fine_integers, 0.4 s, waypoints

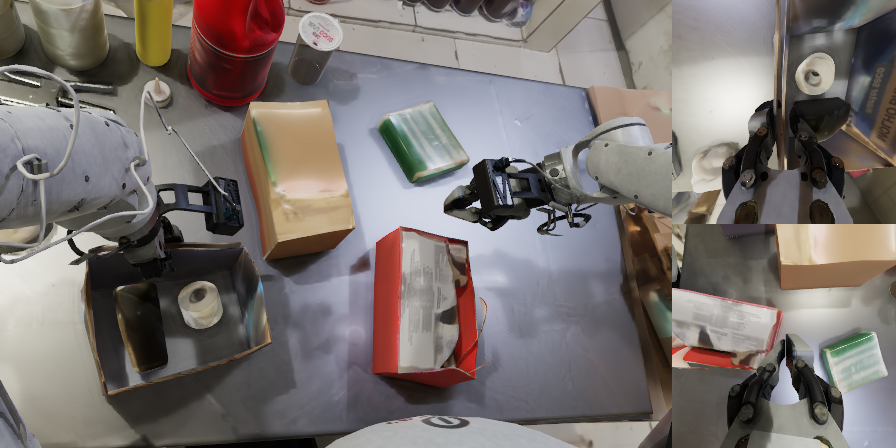R 423 -209 139, -3 69 -73, 100 8 3, 0. L 360 198 82, -8 -30 -95, -99 -12 12, 12. Camera 139 210 857, 32 -30 -90, -7 -95 29
42339,-20898,13872,-16913,-18603,-7059,0,36021,19803,8157,21510,-18738,1930,1161

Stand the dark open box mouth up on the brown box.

42390,-20954,13864,-16868,-18704,-6988,0,36001,19815,8580,21467,-18646,2079,306
